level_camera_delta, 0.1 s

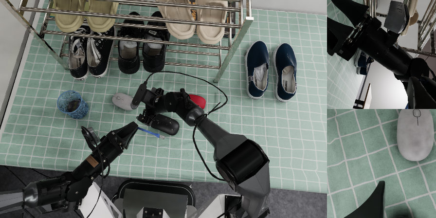R -64 802 256, -51 84 17, 38 4 92, 84. L -83 642 145, 66 16 73, 2 -98 19, 6. Camera 869, 1 95 30, 100 -1 0

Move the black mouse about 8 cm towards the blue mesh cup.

R540496478498499500501 L500500500500500500494
